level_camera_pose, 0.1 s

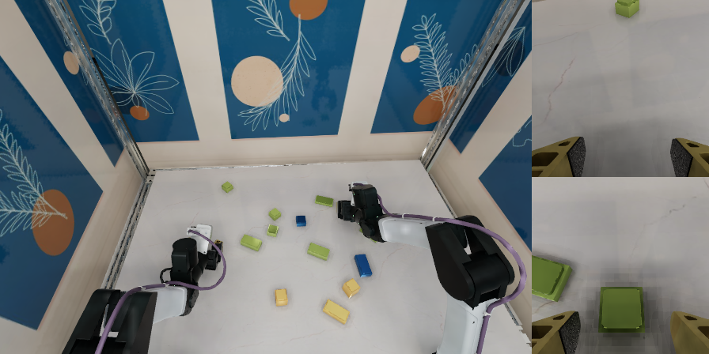R 276 776 569, 2 64 77, 100 -1 -2, 56. L -203 760 426, 7 49 87, 99 7 -12, 56. Camera 814, -2 74 68, 100 3 0
R569694392502564577600499498056 L449690357507549587599507488056

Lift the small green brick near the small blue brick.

R568699393501563578600500499056 L456685360527549583594504467056
